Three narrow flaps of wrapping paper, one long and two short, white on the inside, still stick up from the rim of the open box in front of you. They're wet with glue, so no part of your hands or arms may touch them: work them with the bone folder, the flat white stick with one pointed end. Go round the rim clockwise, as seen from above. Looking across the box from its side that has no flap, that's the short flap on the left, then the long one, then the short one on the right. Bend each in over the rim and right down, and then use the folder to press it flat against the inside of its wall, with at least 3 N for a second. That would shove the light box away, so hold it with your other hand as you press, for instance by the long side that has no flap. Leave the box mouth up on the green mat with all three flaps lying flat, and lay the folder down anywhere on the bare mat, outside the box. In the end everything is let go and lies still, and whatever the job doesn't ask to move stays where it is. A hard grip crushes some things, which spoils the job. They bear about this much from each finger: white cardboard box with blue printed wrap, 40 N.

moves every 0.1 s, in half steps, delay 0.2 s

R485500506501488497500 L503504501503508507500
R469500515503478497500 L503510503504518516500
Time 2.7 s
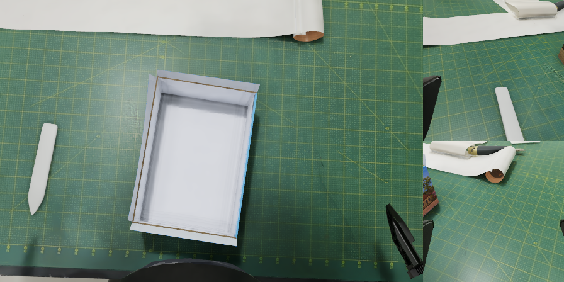C582 R574659253464527589593505536082e561659180 L434662254536526590593493464082e450670190

R446500527503460492500 L507516506508532529500
R429502533502448490500 L509522507512542539500e475482493
R416504537504438488500 L512526508513550547493e468480496
R410506539504432488500e553486556 L516526507516556550493
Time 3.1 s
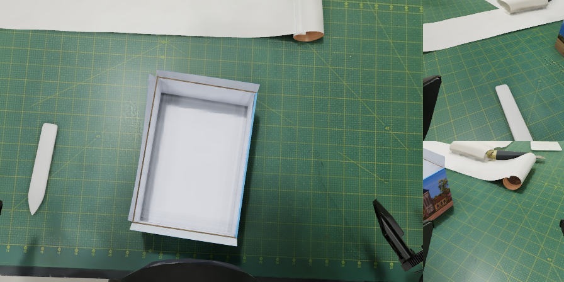C582 R567658256450526583586501551082e564659184 L435664255544527585588505453082e449669191

R406508539504430488500e554480569 L515526509518556549493
R405508537504430490500 L511532506515556552500
R404510531503430492500 L513532505515556552495
R410516522502430488500 L513530505516556550500
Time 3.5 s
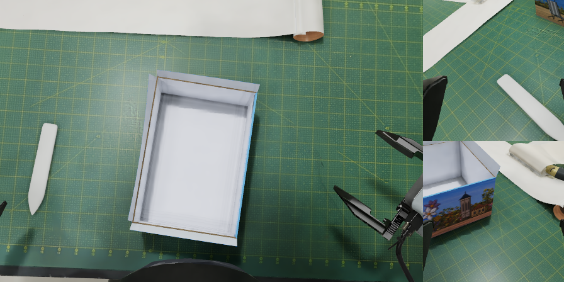C582 R551659264424530557558492581082e573657195 L437668256560536571563533429073e442666193

R432522509506434478494e525468581 L513530505517556547495
R452522498511440469494e523458566 L511528506517558547500
R466518490516442465491 L511528506517558547495
R470512491518442465493 L511528506518556549500
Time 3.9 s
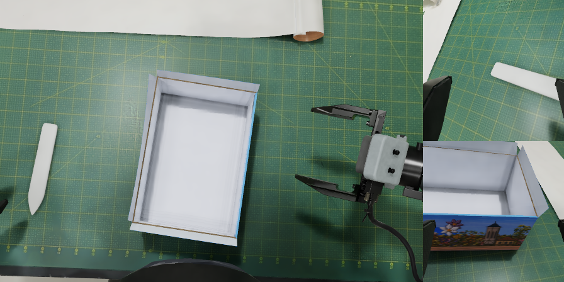C582 R537660268410537523518484597078e577655212 L439674258568552552521554418067e434659196

R479516491520444459490 L510530504516554550495
R483516490522446459493e508450555 L509530505516556550500
R482516488522446459490 L507532506514556550495
R481516486521444461492 L505532507514556550500
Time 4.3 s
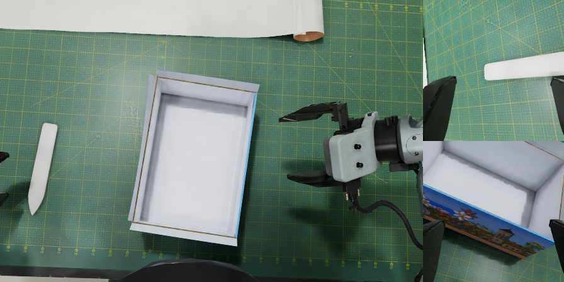C582 R531663267417556497478473594066e578648223 L441679259564568535475561425061e429655204

R479516487521444461489 L504532505515556552495
R484518487520446459493 L502530506515556552500
R483518485520446459490 L503530507515556552495e498490531
R485520485520446459493 L503528507516556554500e499492529
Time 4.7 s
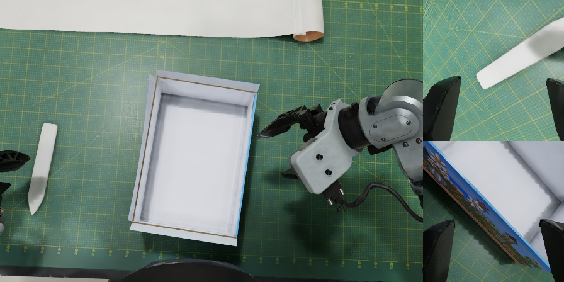C582 R527665264438576481441471576053e578639232 L443685260551583522435554446055e427653212

R486518486520446459490 L503528507516556554495
R486518486520446459492 L505528511515556552500
R487516488519450462491 L505524511515552548495
R490514491518454465494 L502520510514548544500
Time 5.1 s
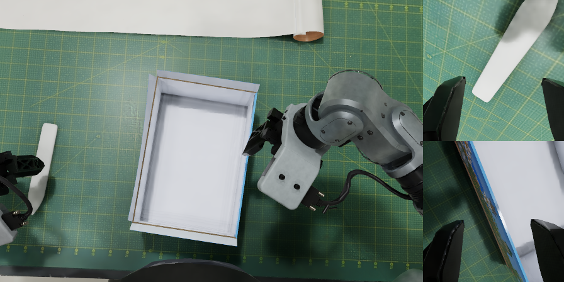C582 R524668262466591475414481547041e573631241 L444690262529594516408532478049e427653217

R491508495515464472494 L499514509511538537500e502498514
R493506499512472478500 L499510509510530528500e498494512
R494502502510482487500 L497506508508520520500
R495498504510488492500 L501502508507514512500
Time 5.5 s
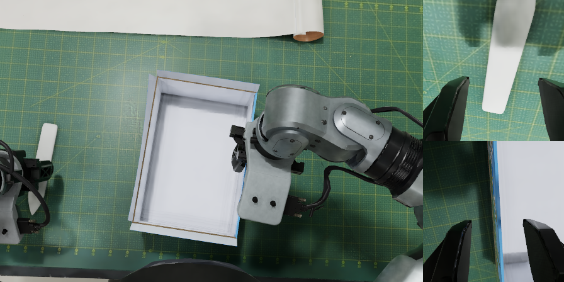C582 R522670260492597478402496521032e567625248 L445694262510598517401509507045e429655221

R496494506507494497500e491476504 L501498508505508507500
R495490509506496498500e493476503 L501496508
R497492508 L500494506
R495492504 L500494506
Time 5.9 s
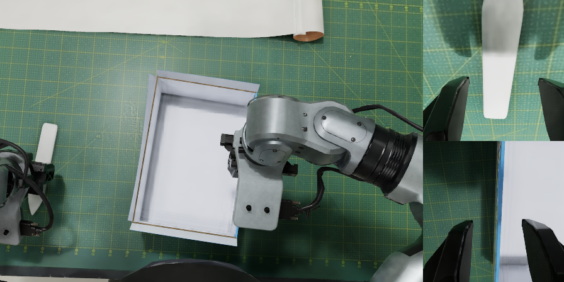C582 R521671259499598481401501513031e565623249 L445696263504598518401501515045e429655221

R494490507 L500494506
R494490507 L499494507
R496494506 L499494507
R497496503 L500496504
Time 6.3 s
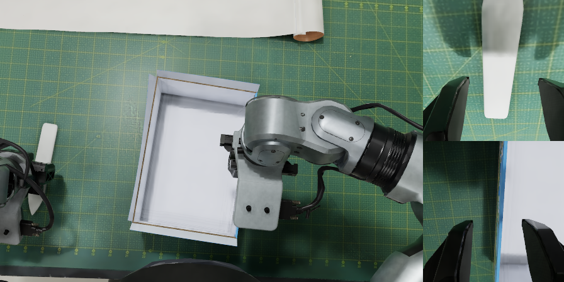C582 R521671259500598481401502512031e565621249 L445696263504598519401501515045e429655221

hold
hold
hold
hold
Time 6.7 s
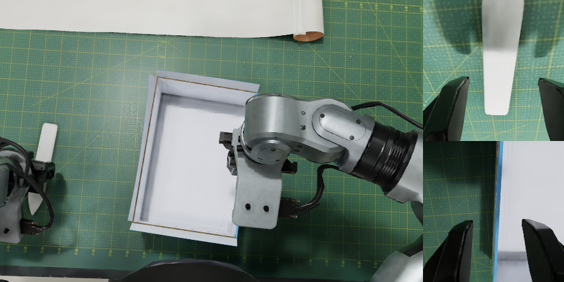C582 R521670260499598482401501513031e564621249 L445695263504598520401501516045e429655222

L501502502
L502506506
L505508507
L503510503
L504512500
L505512502e496494502
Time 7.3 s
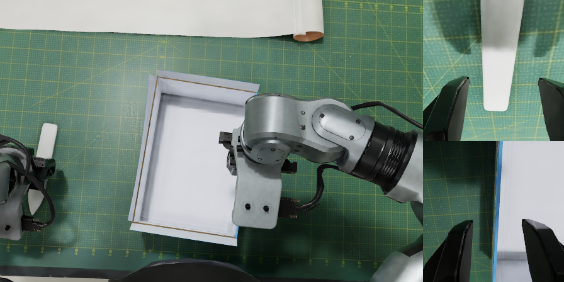C582 R521670260499598482401501513031e564621249 L445695265503598521401500515045e430655222

L505512502e497492503
L502510504
L504512500
L504514498
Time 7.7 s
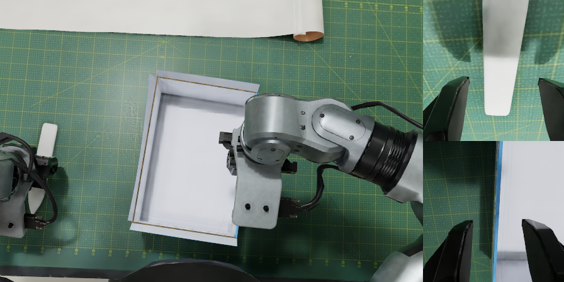C582 R521670260499598482401501513031e564621249 L446697265503598520401500515045e430655223

L501514497e497496497
L499512498e492488497
L497512499
L504516498
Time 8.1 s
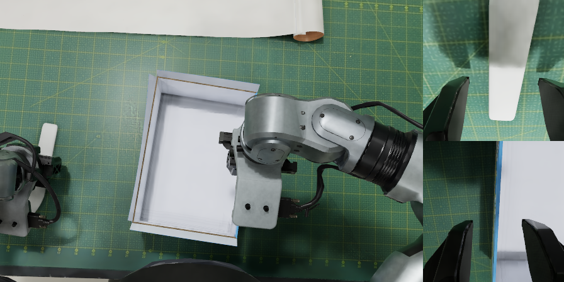C582 R521670260499598482401501513031e564621249 L446698266504598520401501515045e430655223

L501512497
L500510496e492488497
L498508496e490482496
L501512497
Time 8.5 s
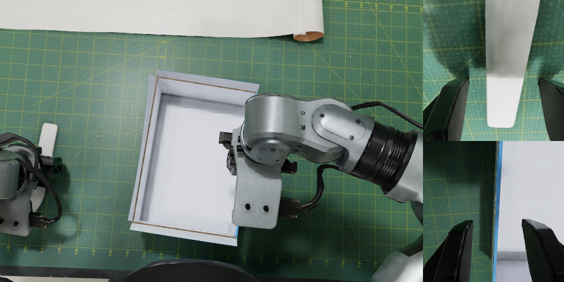C582 R521670260499598482401501513031e564621249 L446700266504598520401501516045e430655222

L506514498
L503512497497500499460
L500500500500500500460
L500500500500500500471
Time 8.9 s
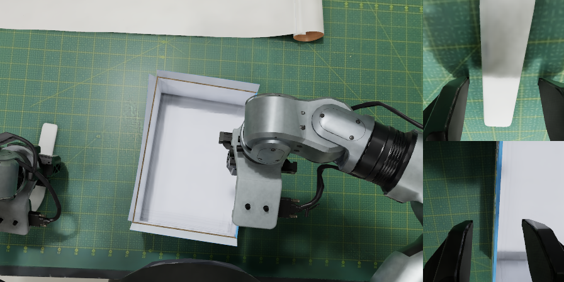C582 R521670260499598482401501513031e564621249 L446700266503598522401500515037e428653222

L499502498500500500480
L502502499500500500480
L502502499500500500480
R499514503500502500500 L502502499499500498514
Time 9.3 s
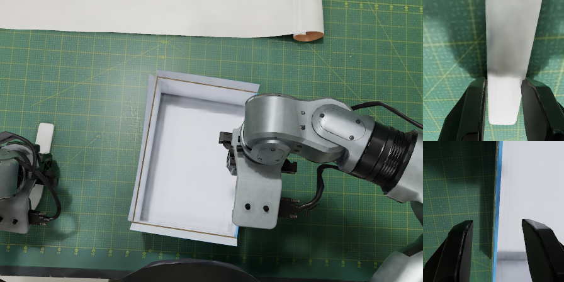C582 R521670260499598482401501513031e564621249 L446700267503597522401499515021e428653222

R499528503500504500500 L502502499499500498510
R500548506500506500500 L501502497500500500507
R505560507501508497500e495508504 L500502496e488478498
R504554505501504497491e493502505 L500504496e487474495
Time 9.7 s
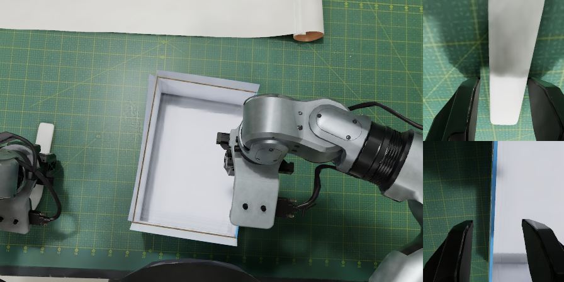C582 R520673260497598481401500513031e564622250 L446700267504597522401500515030e428652222

R508546503501502497491 L501508493
R506534500499502498493 L504508494
R506526500 L501508493
R506516500501500497479 L501508493497500499470
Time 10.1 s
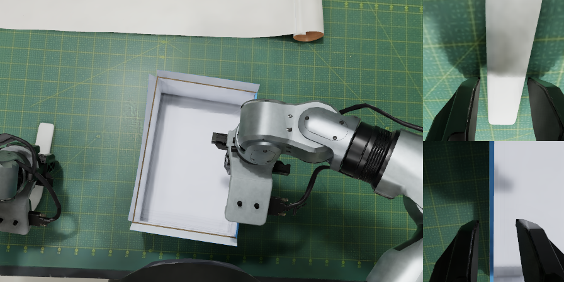C582 R520681261497598482401500516022e563623251 L446700267503597523401499515030e427650221

R506510500501500497480e496492502 L501508493496500500470e496490500
R504506498499500498493e498490501 L499508492496500500480e496490500
R506506498 L501510491496500500480
R506506498 L501508491496500500480
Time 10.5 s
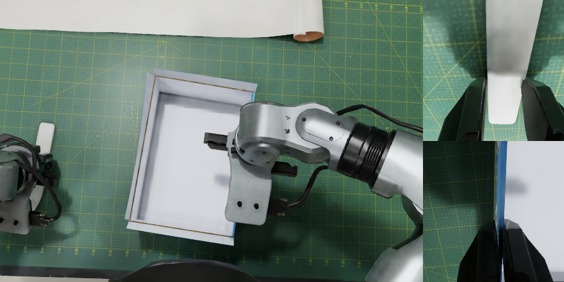C582 R520683261497598482401500515002e563624251 L446700267503597524401500515021e426649221

R506506498 L501508491
R506506498 L501508491
R506506498 L499508492
R506506498 L499508492
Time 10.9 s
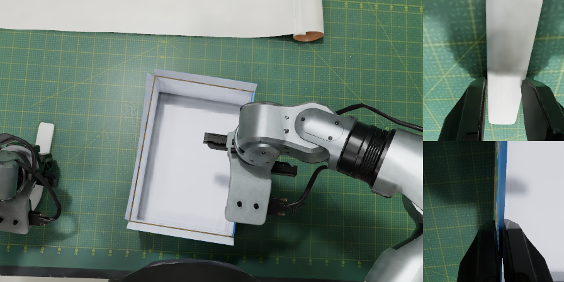C582 R520683261497598482401500515002e562623251 L446700267503597524401499515021e426648221

R506508498 L501508491
R506510498 L501508491
R507512497 L501506491
R507516497 L501506491e495486498
R509518496e500494500 L501504491e495484498
R510518498e498494501 L501506491
R507516497 L501504493
R507516497 L501504493
R507516497 L501504493
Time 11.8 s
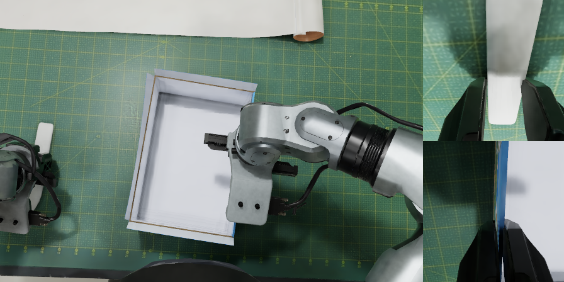C582 R520683261497598482401499514002e562622251 L445700267503597523401499514021e426646221

R507516497 L501504493
R507516497 L501504493
R507516497 L501504493
R507516497 L501504493
R507516497 L502486495497498497490
R507516497 L503468497494494496490
R507516497 L518444501486480486490
R507516497 L532430504479468476490
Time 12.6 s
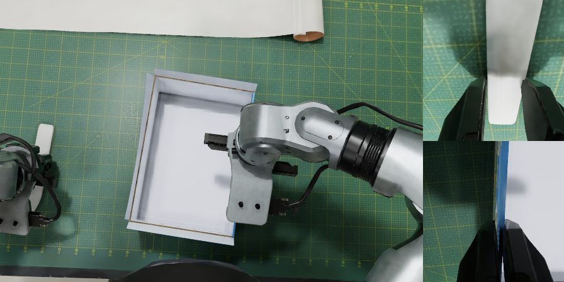C582 R520683261497598482401499514002e562621251 L446699266503598522401500514021e425645222

R507516497 L549422497471454467490
R507516497 L555420492465448462490
R508514499 L562418492462444460490
R507516497 L562418492461444458490
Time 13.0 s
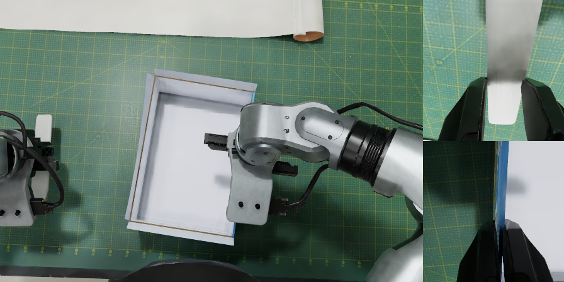C582 R520683261497598482401499514002e562621251 L451686268511598514401512495021e425637226

R507516497 L560420495460444460490
R507516497 L560424499461446462490
R507516497 L556436499455450464490
R507516497 L549448497451452466490e508486518
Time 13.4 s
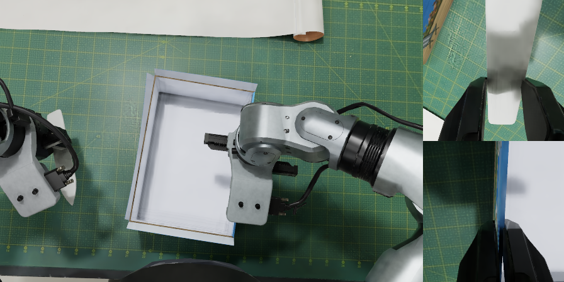C582 R520683261497598482401499514002e562621251 L461671268531595500413528460021e425632229

R508516499 L543454500448454469490e508484518
R507516497 L538458502447452470490
R507516497 L541462500447454470490
R507516497 L543458504448454469490
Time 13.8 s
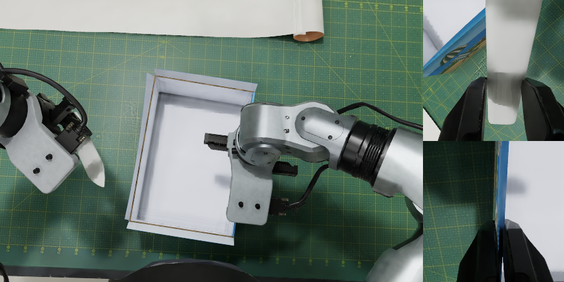C582 R520683261496598482401499514002e562621251 L470662268550585485434527430021e427630233

R507516497 L539458506454458472490
R507516497 L535460507459460474490
R508514499 L529466507467468479490
R508516499 L526472506473474483490
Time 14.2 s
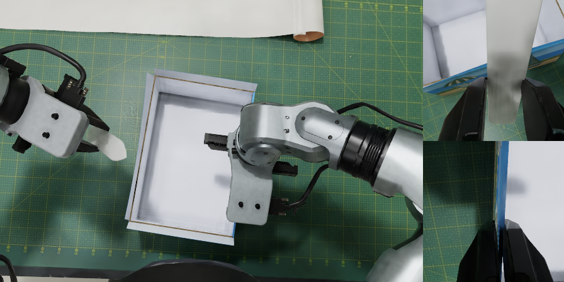C582 R520683261496598482401499514002e562621251 L477656268568570477458511410021e428630235

R507516497 L519478505482484488490
R507516497 L512482504490490491490e500486500
R507516497 L506486504496494495490e499486498
R507516497 L503492503
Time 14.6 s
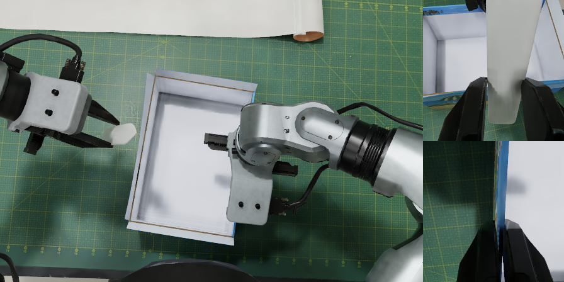C582 R520683261496598482401499514002e562621251 L480652269576560476471499404021e428629235

R507516497 L502496504
R507516497 L502494504
R507516497 L500492504
R507516497 L502494504
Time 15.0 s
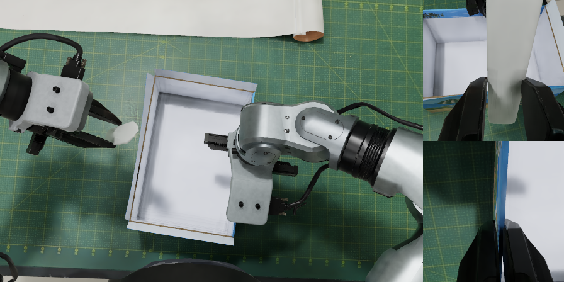C582 R520683261496598482401499514002e562621251 L481652269577559476473497404021e428628235

R507516497 L501494502
R507514497
R507516497
R507516497
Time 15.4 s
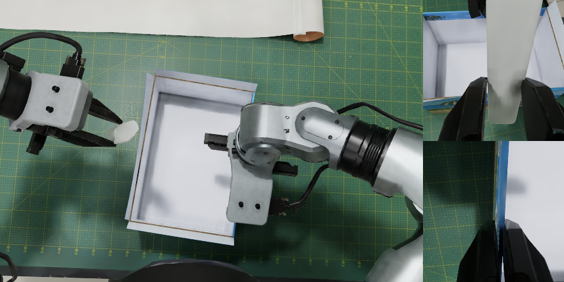C582 R520683261496598482401499514002e562621251 L481651269578558477473498404021e428628235

R507516497
R507516497 L505500491498500501490
R507516497 L511502480494502502490
R507516497 L516504470492504501490
R507516497 L518506469492504501490
R507516497 L517506467490502502490
R507514497 L517506467490502502490
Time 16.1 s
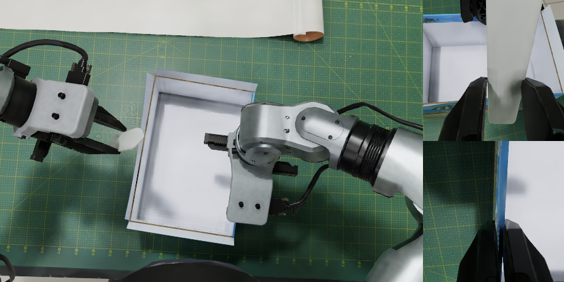C582 R520683261496598482401499514002e562621251 L483651266577558475473495404021e428627234

R507516497 L513506473490502502490
R507516497 L513506475490502502490
R507516497 L515508472491502504490
R508514499 L517508467491504504490
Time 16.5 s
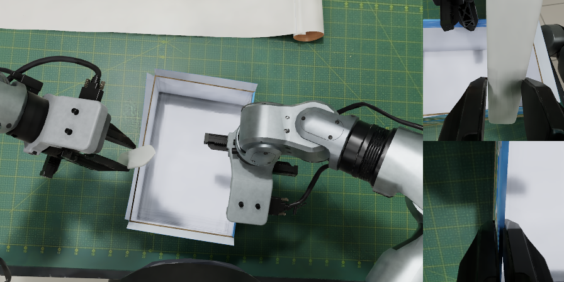C582 R520683261496598482401499514002e562621251 L485652261576558472472490405021e427626233

R507516497 L517506467491504504490
R507516497 L517506467490502502490
R507516497 L515506468488502503490
R507514497 L511506474490502502490
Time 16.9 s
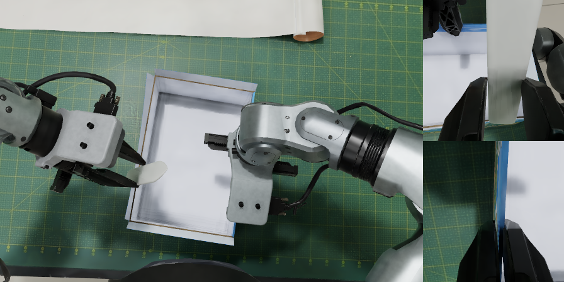C582 R520683261496598482401499514002e562621251 L488652256575558468471486405021e427626233

R507516497 L513508475490502502490
R507516497 L515508472491502504490
R507516497 L515508468491504504490
R507516497 L516508465488504503490
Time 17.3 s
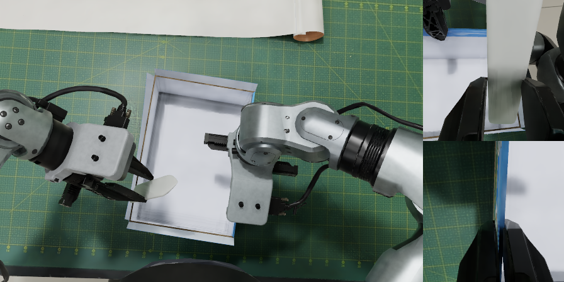C582 R520683261496598482401499514002e562621251 L491653252574557465470481406021e427626232

R507516497 L516508465488504503490
R507516497 L517506467488504503490
R507516497 L513506473490502502490
R507516497 L513506473490502502490
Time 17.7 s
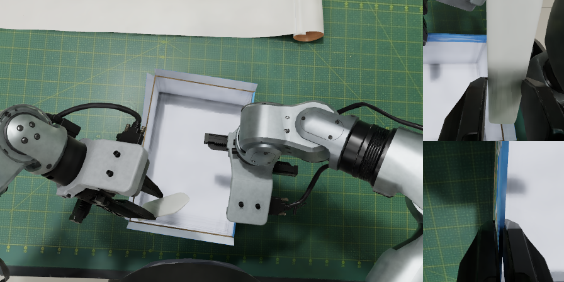C582 R520683261496598482401499514002e562621251 L493653247573557461469476408021e427625233

R507516497 L514508471490502502490
R507516497 L517508467488504503490
R507514497 L516508465488504503490
R507516497 L516508465487504505490
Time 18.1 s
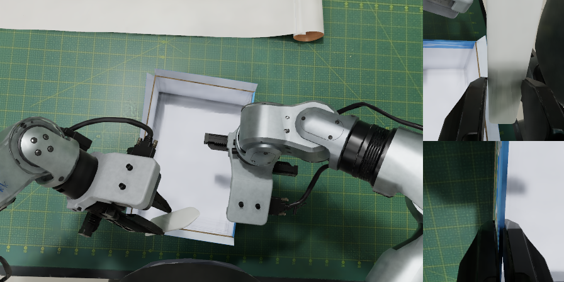C582 R520683261496598482401499514002e562621251 L496654242572556458468472409021e428626234

R507516497 L514508466487502505490
R507516497 L512508471489502505490
R507516497 L504518483494502500490
R507516497 L501528491499502498490
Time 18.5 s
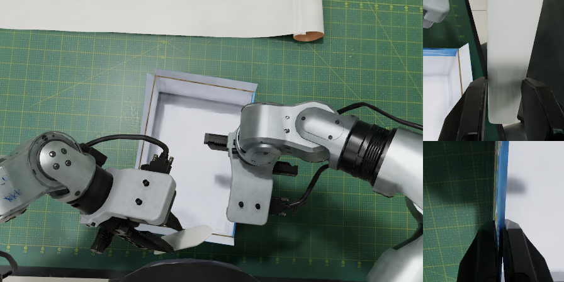C582 R520683261496598482401499514002e562621251 L499654237570555454468467411021e428626235

R507516497 L498536496505500496490
R507516497 L498538496507500497490
R507516497 L498526496
R507516497 L499524498507502495490
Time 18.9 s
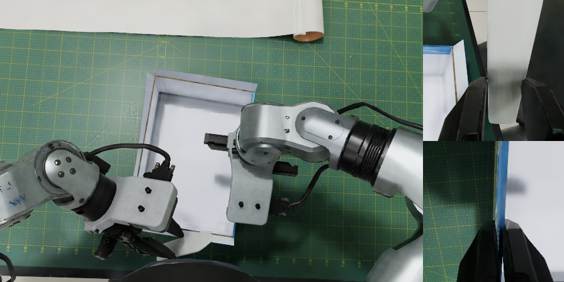C582 R520683261496598482401499514002e562621251 L499659236571554454467467411021e428628235

R507516497 L497528499510502494490
R507516497 L499520507508498494490
R507514497 L502504516507496497490
R507514497 L502494521504492498490
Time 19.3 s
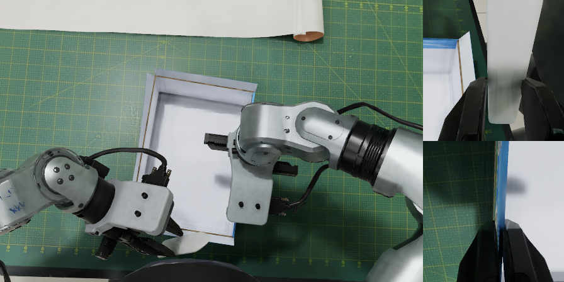C582 R520683261496598482401499514002e562621251 L499663236572554457467473410021e427629233

R507516497 L501492523502490499490
R507516497 L503496527501490497490
R508516499 L503498529499492498490
R507516497 L504502526
